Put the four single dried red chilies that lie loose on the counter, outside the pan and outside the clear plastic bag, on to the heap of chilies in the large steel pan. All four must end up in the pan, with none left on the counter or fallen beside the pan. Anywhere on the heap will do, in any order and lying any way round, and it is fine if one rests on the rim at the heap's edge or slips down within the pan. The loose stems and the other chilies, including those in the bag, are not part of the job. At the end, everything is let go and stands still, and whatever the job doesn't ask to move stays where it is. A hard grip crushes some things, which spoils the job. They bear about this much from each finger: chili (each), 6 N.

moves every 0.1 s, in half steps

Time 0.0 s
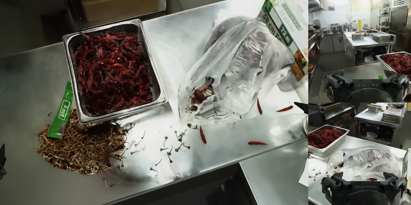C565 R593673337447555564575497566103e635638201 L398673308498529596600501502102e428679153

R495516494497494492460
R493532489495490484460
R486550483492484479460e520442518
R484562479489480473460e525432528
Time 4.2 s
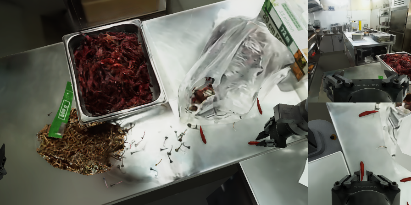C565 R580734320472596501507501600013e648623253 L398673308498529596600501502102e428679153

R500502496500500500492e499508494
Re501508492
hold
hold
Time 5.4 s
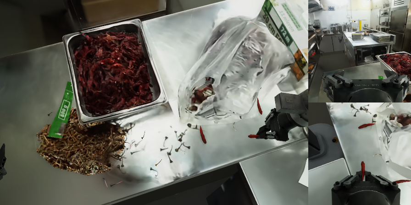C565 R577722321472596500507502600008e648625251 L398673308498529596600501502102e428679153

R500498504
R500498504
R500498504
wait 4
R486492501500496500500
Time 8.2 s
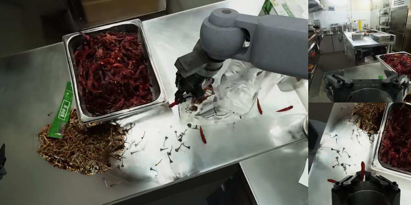C565 R515703343471595491447492585008e614610313 L398673308498529596600501502102e428679153

R439494538502484502500
R439496536502484502500
R437496538502484502500
R437496536502484502500
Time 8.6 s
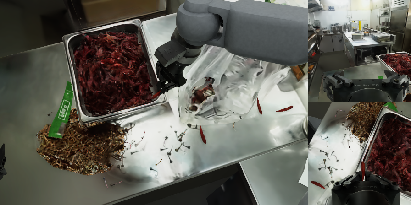C565 R502702350471595489437490577008e601609320 L398673308498529596600501502102e428679153

R437496536502484502500
R439498536502484502500
R437500538502484502500
R437502536502484502500
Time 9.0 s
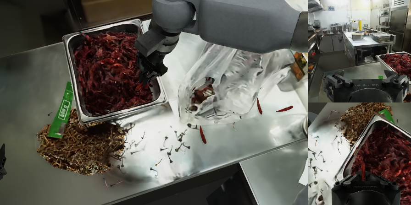C565 R489702357471595487428488568008e588609326 L398673308498529596600501502102e428679153

R437502534502484502500
R462502522502492502500
R466502519502494502500
R462504520502490502500e453496509
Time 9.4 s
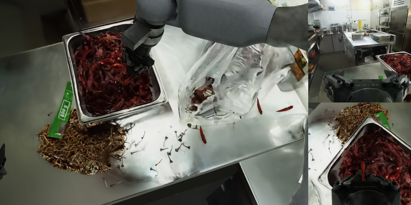C565 R480702362471595486423486562008e578610329 L398673308498529596600501502102e428679153

R458504518500490502500e449496509
R479502514
R483504512502496500500
R480510506500494500500
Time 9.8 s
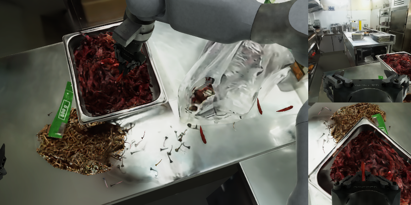C565 R475703365471595486420485558008e571609330 L398673308498529596600501502102e428679153

R480510504500494500500
R484508505
R486504505500498500500
R488504503500496500500
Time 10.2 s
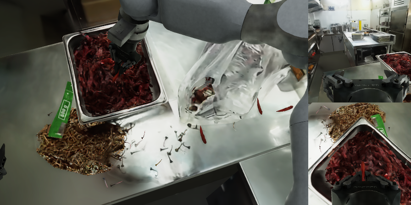C565 R472704366472595485418484556008e568610331 L398673308498529596600501502102e428679153

R490504503
R488504503
R488504503500498502500
R490504501
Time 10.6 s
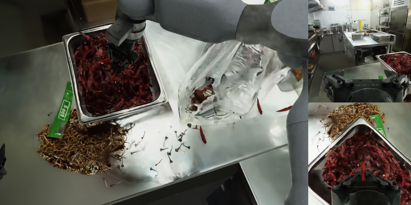C565 R471705367471595485418484554008e566611331 L398673308498529596600501502102e428679153

R496502498
R496502498
R496500498e492494499
R496500498e492494499
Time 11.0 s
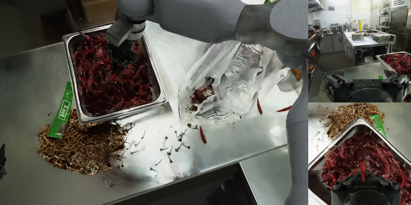C565 R470705367471595485418484554008e565611331 L398673308498529596600501502102e428679153

hold
hold
hold
R500500498500498500512
